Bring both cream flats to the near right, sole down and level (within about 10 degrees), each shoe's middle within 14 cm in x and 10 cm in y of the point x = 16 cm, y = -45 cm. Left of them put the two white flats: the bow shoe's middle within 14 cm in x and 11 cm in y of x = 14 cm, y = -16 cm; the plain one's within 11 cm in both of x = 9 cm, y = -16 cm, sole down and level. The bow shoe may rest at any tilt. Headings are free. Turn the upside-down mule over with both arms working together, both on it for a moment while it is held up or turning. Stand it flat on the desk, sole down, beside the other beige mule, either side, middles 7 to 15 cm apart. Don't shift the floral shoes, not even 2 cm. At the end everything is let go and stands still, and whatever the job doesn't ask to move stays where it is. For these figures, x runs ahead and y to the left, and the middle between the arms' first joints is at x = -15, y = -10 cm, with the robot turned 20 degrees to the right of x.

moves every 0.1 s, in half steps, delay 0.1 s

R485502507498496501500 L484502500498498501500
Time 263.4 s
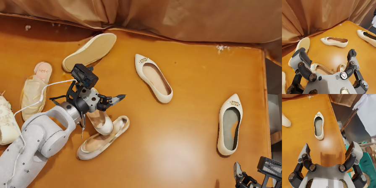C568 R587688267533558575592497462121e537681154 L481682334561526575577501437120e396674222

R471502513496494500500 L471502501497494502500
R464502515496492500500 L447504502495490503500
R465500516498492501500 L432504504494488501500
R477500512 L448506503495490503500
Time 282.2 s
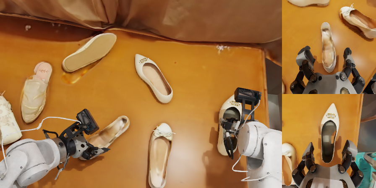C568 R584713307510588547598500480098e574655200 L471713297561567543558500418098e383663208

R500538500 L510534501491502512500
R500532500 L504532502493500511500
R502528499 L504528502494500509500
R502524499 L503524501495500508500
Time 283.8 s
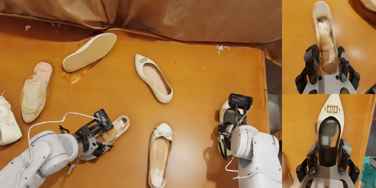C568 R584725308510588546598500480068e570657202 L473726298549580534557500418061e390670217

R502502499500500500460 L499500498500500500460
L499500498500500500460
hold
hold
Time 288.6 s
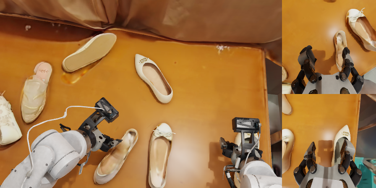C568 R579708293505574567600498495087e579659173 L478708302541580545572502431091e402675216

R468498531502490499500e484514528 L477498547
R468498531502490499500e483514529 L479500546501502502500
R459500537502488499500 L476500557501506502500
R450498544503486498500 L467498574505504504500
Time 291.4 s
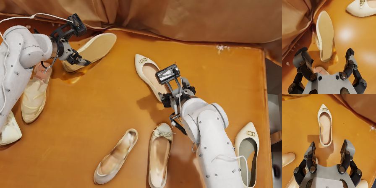C568 R529705337474567570589489544087e557657215 L449705375545577546559513420111e398663271

R489500509 L493500511
R495500508 L495502510
R495500508501498497500 L493502511e488486512
R495500508 L493502511e487484513
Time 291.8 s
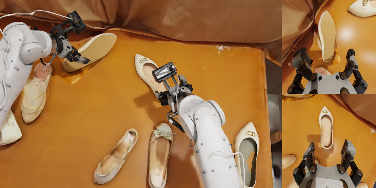C568 R527705339473566570588489545091e555656217 L449704377544577545558513420115e398661274

R495500508500498500500 L490502511
R494500506 L495502510500502500500
R494500506500498500500 L495500510
R498500504 L494502506
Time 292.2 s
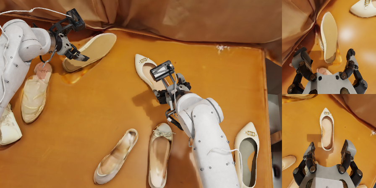C568 R525705340472566570587488547091e554655219 L448704380545577545558513419115e397659276

L497502502
hold
hold
hold
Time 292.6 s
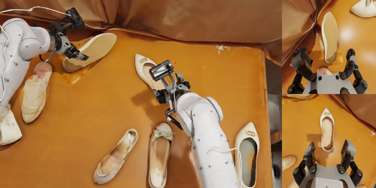C568 R525705341471566570587488547091e553655220 L447704381545577545558513419115e397658277

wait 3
R500518507 L503526501
R498536513502504499500 L507550500501502502500
R496548512 L511566498
R492546507 L512562500
R496538505 L509550499
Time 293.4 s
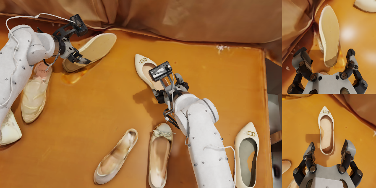C568 R525712343473565571588487546091e549654222 L448714381545577545557515419115e399659277

R498528504 L507540500
R498524504 L505532501
R498522504 L504528500
R497518502 L503522501e500494507
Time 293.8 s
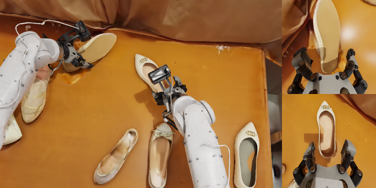C568 R524718344473565571588487546091e546654224 L449722382545577545556515419115e401659278

R498514501 L503518501e500494507
R498512501 L499514503
R497510502 L501514502
R497510502 L503514501
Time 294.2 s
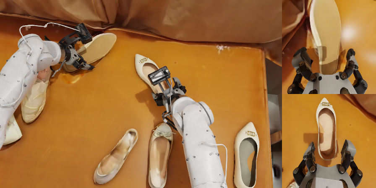C568 R524720344473565571588487546091e543653225 L449725382545577545556515419115e402658279

R497510502 L504516500
R498508501 L503510501
R498502501499500498460 L503504501500500500460
R498500501499500498460 L503500501500500500460
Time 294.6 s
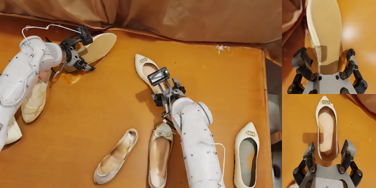C568 R524722345473566570588487546085e541652227 L449727382545578545556514419109e403658279

R498500501500500500460 L502500499500500500460
R497500499500500500460 L502502499500500500460
R497500499500500500460 L502502499500500500460
R497500499500500500460 L502502499500500500460
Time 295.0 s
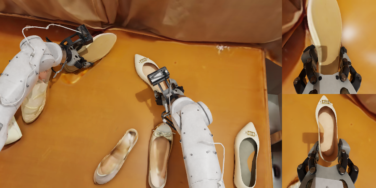C568 R524722345473566570588487546060e541652227 L449727382545577545556515419074e403658280

R499500498500500500460 L502502499500500500460
L502502499500500500460
hold
hold
